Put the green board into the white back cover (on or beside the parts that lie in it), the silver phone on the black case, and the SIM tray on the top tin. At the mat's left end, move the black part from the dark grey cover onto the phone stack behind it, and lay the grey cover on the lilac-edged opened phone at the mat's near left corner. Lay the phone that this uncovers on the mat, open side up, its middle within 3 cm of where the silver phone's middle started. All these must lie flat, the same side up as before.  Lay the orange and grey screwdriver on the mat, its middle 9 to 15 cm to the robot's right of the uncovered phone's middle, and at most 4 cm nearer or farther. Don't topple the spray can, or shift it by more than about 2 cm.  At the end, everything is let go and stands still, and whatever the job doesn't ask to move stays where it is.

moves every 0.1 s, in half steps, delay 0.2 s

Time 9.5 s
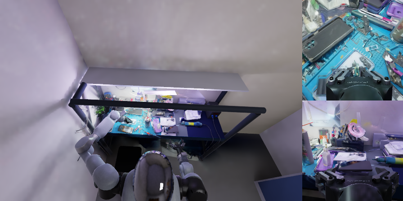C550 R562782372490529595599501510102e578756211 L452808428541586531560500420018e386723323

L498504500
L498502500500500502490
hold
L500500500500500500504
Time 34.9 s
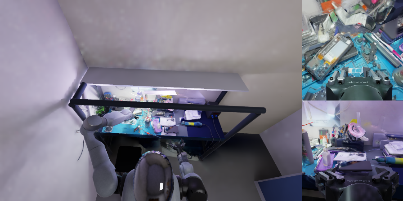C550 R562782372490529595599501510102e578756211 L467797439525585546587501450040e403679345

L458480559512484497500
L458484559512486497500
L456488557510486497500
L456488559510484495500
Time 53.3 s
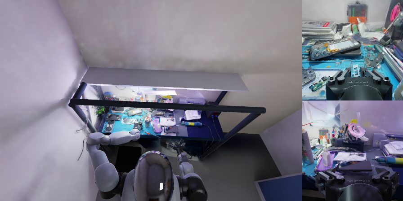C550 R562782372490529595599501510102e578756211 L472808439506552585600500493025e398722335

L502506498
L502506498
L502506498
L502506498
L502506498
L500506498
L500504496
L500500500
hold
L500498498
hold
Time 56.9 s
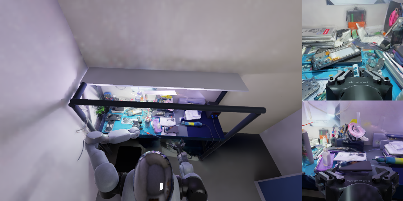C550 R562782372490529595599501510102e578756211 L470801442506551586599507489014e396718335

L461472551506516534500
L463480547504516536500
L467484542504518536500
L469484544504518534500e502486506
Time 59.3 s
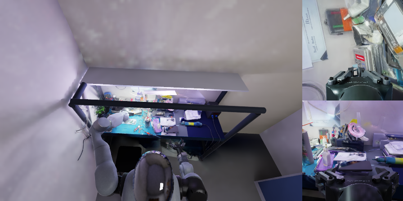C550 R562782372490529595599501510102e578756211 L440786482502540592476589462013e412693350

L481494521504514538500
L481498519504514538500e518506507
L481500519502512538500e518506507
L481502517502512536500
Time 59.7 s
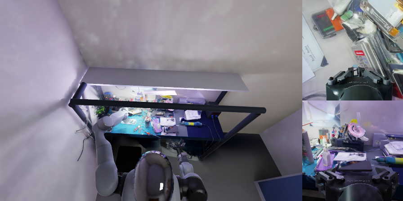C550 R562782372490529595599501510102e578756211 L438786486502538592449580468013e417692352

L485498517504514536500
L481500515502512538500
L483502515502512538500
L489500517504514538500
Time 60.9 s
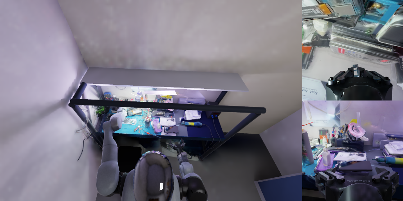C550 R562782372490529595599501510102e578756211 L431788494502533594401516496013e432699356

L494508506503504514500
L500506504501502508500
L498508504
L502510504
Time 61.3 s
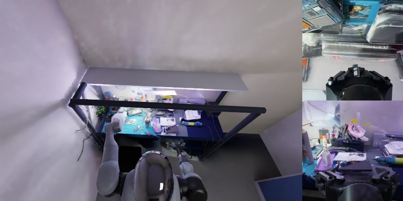C550 R562782372490529595599501510102e578756211 L429791495501532595400501501013e434704356

L500512500
L500506502e492514497
Le492508497
L494496502
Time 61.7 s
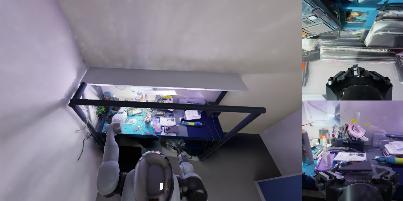C550 R562782372490529595599501510102e578756211 L430793495501533595400500501013e434707355

L494496500
L498498500
hold
hold
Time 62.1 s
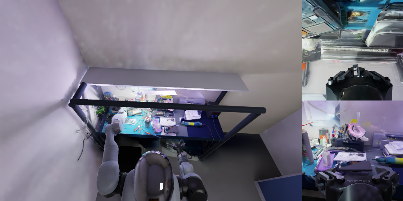C550 R562782372490529595599501510102e578756211 L429793496501532595400500501013e433708355

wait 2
L500504500
L500510500
L500508500
hold
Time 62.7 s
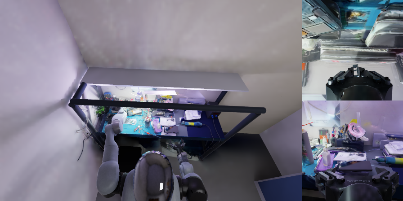C550 R562782372490529595599501510102e578756211 L429794496500532595400500501013e433708355

hold
hold
hold
hold
hold
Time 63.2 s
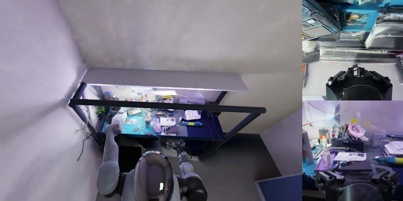C550 R562782372490529595599501510102e578756211 L429794496500532595400500501013e434709355

hold
L500498500500500500540
L500498500500500500540
L500480494499494490539
L497464486497488482520
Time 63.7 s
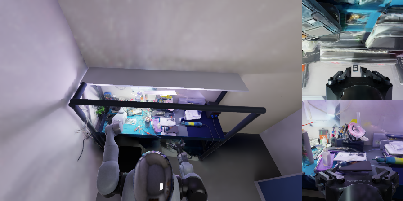C550 R562782372490529595599501510102e578756211 L429794496501532595400500501033e433708355

L491464481496482474508
L488480475496478470500
L486496473496478468500
L487494479498478468500e459482491
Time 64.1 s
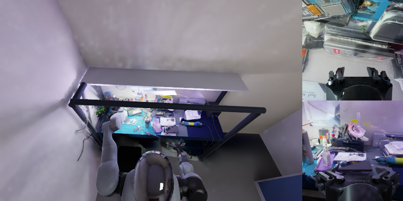C550 R562782372490529595599501510102e578756211 L428787493496533594401515491062e430699356

L481496481498478468500e457488489
L485494481498478468500
L485492481500478468500
L487492481500480468500
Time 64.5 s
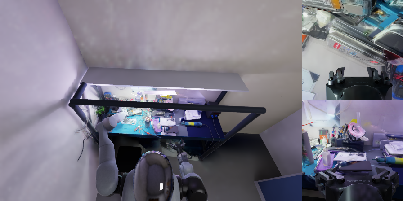C550 R562782372490529595599501510102e578756211 L425787489489537592410536475062e423695354

L483496479500480468500
L485492481500478468500
L487494481500478468500
L487494483500478470500
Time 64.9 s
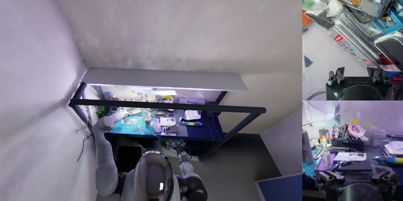C550 R562782372490529595599501510102e578756211 L422785485484540590426556462062e416692352

L485496481500478470500
L485496481502478470500
L485496481502476470500
L487498481502476470500
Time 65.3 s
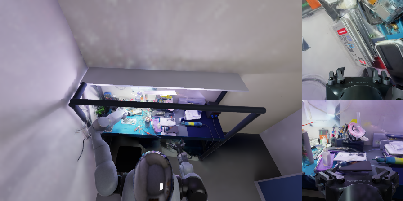C550 R562782372490529595599501510102e578756211 L419784482479544587448571452062e411692349

L489498481502476470500
L485500479502476470500
L487500481502476472500
L485500481504476472500
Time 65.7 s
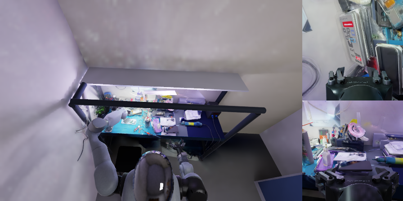C550 R562782372490529595599501510102e578756211 L416784478473548584475580446062e405693347

L487500481504476472500
L483504479504474472500
L489502481504474472500
L487498481504476474500
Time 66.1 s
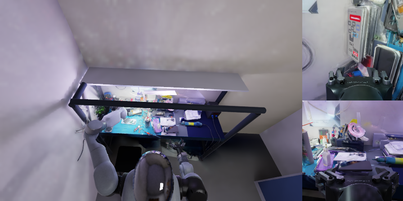C550 R562782372490529595599501510102e578756211 L412784474469552580503584446062e401695344

L487496483504476476500
L483502479504474476500
L483500481504474476500
L485502481504474476500
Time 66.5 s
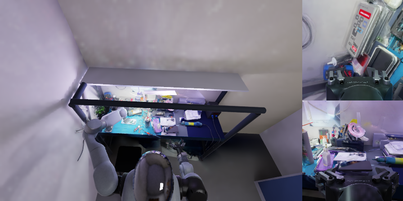C550 R562782372490529595599501510102e578756211 L410784470465556575530583452062e401693344

L483498483506474476500
L487500481506474476500
L485506479506472476500
L487506481506474476500
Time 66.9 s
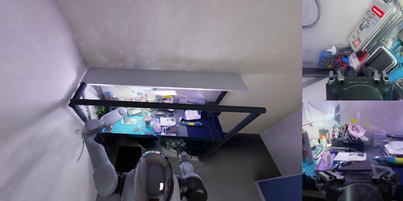C550 R562782372490529595599501510102e578756211 L407784466462560570554576464062e399692343

L487506481506474476500e496492496
L485504481509472477500e500484500
L485500483509472479500
L487506481507472478500
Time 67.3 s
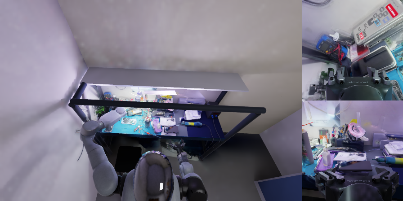C550 R562782372490529595599501510102e578756211 L403786462459564565573566481062e396694341

L483506481509470477500
L485506481509470479500e498498498
L485508481507470480500e498494500
L485504483509472481500
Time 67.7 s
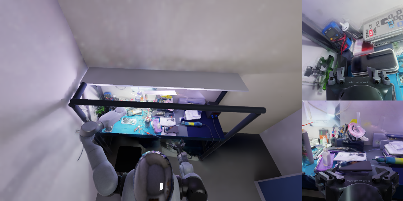C550 R562782372490529595599501510102e578756211 L400787458456567560585553503062e395695340

L485504483509470481500
L483510479509470479500
L485506483509470479500
L481508479509468479500
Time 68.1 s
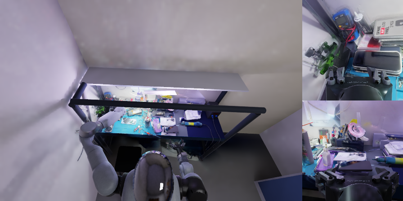C550 R562782372490529595599501510102e578756211 L397788455454570554589539525062e394696339

L485506483509468479500
L481508481509470481500
L481508483509470481500
L481510479509468479500
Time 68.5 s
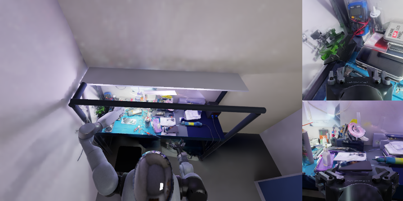C550 R562782372490529595599501510102e578756211 L395790451453574548585523547062e393698338

L483508483509468479500
L481510481509468481500
L483512483509472483500
L485512485507476486500
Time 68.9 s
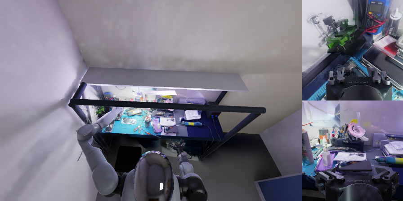C550 R562782372490529595599501510102e578756211 L391792447454578542574507567062e391701336

L489506491503486492500
L492506495502490496500
L491510493504488494500
L494510494504488494500e498516494
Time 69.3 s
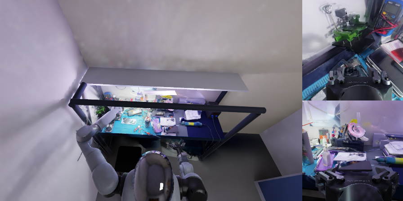C550 R562782372490529595599501510102e578756211 L389794444455581539564499577062e390702334

L494510494502490496500
L492510495502490496500
L494510494504490496500
L496504498502494498500
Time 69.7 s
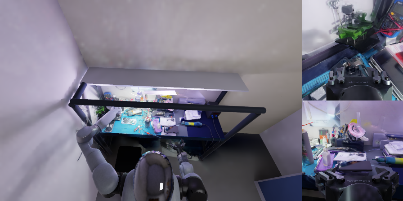C550 R562782372490529595599501510102e578756211 L388796443455582536557495582062e390705334

hold
hold
hold
hold
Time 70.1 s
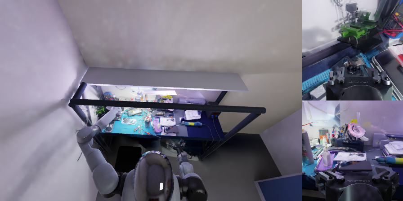C550 R562782372490529595599501510102e578756211 L387797442455582536554493584062e390705334

L496504500500504500500
L492508501500508500500
L490510499500508500500
L494514498
L500516500
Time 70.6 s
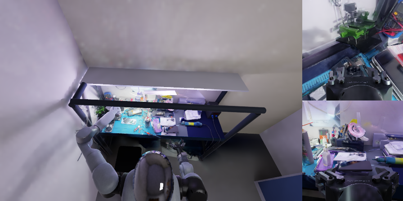C550 R562782372490529595599501510102e578756211 L387798443457582537557493582062e389705333

L500514498
L498514500
L498516500
L498514500
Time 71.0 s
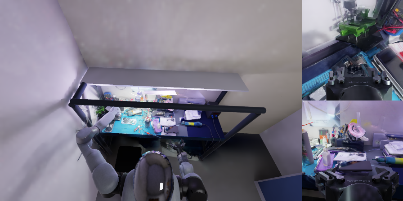C550 R562782372490529595599501510102e578756211 L387800442457582537558493581062e389706333

L498512500
L498508500
L498506500
L498502500
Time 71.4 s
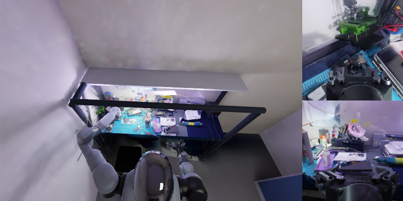C550 R562782372490529595599501510102e578756211 L387803442457582537558493581062e389707333

L498502500
hold
L498502500500502502460
L498500500500502500460
L500500500500500500468
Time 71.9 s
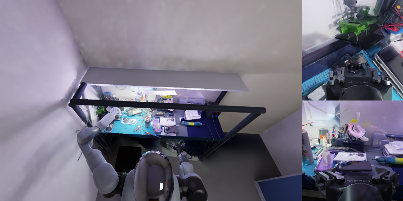C550 R562782372490529595599501510102e578756211 L386803443457582538558493581056e389707333

L500502498500500500486
L502504498500500500492
L502504498500500500492
L502496498500500500492
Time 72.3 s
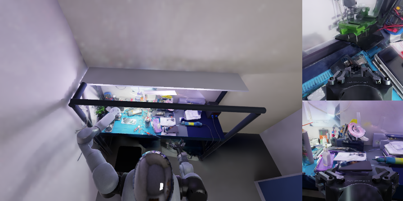C550 R562782372490529595599501510102e578756211 L386803443457582538558493581027e389707333

L502488498
L500472500
L498456502
L498468504
